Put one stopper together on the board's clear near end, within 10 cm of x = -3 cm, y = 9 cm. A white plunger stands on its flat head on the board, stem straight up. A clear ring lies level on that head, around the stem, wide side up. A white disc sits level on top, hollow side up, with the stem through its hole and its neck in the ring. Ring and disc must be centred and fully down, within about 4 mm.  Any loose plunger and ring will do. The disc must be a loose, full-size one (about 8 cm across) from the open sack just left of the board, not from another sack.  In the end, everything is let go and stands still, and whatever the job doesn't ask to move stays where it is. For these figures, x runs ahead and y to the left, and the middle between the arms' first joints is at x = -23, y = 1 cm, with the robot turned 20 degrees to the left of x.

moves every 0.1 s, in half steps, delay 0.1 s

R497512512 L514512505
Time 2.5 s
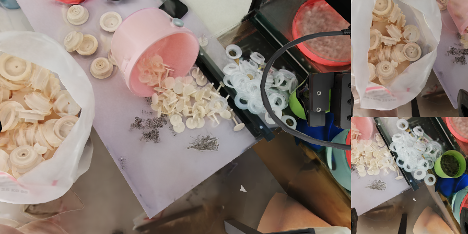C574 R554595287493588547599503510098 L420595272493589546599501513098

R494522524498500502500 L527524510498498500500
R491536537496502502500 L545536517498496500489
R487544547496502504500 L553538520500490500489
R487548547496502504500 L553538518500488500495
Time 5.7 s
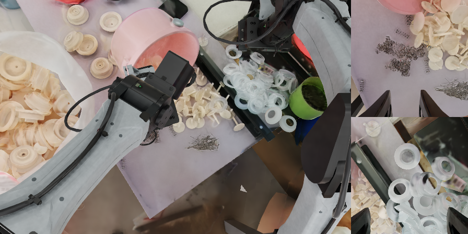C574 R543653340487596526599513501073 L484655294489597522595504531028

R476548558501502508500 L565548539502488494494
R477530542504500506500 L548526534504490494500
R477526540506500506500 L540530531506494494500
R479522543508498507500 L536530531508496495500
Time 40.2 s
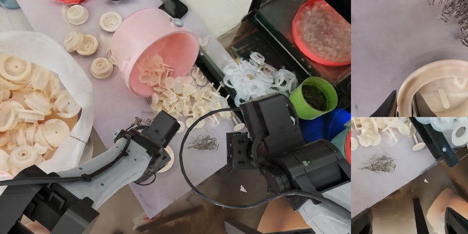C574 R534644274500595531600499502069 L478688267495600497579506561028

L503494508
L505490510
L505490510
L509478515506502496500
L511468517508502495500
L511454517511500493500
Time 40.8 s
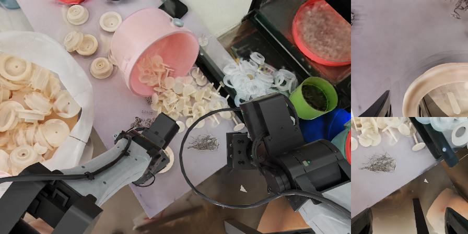C574 R534644274500595531600499502069 L478688267495600497579506561028

L511442517513500493500
L503430510510500495500
L500422506506500496500
L482406501
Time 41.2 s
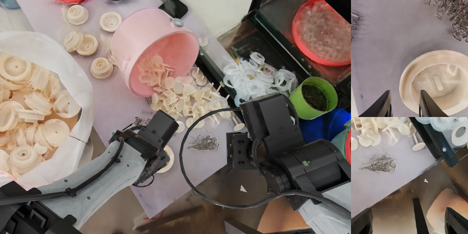C574 R534644274500595531600499502069 L478679267497600499579503561028

L468390504504500496500
L452382505506502496500
L442386504506506496500
L436390499506508498500
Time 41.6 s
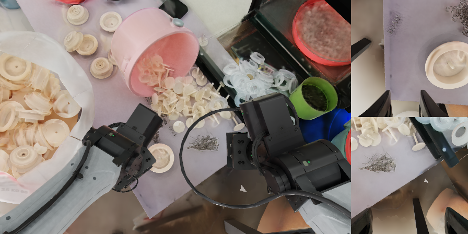C574 R534644274500595531600499502069 L469665264496600496577506564028

L432390497504510498500
L459422507506510496500
L487454517510512497500
L503478512506510498500
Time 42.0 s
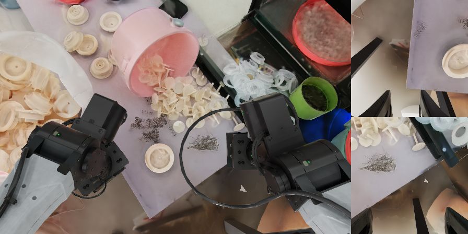C574 R534644274500595531600499502069 L459652262496600496577506564028

L503482510504508500500
L503482510504506498500
L503484510506506498500
L501488508504504500500
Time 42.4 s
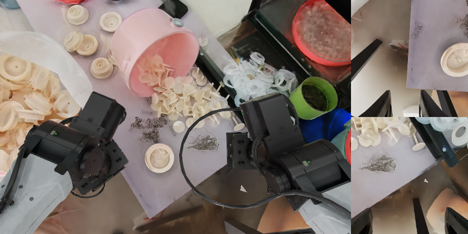C574 R534644274500595531600499502069 L459651262496600496578505562028

L502490504
L502492504
L500496502
hold
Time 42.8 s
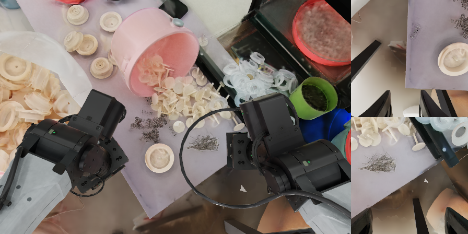C574 R534644274500595531600499502069 L459650263497600498579504561028

hold
hold
hold
hold
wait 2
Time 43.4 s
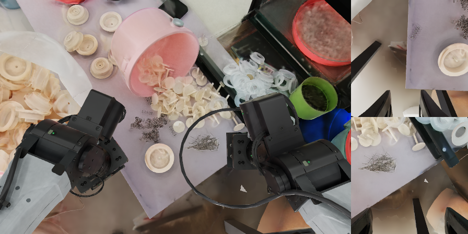C574 R534644274500595531600499502069 L459650263496600498579504561028

hold
hold
hold
hold
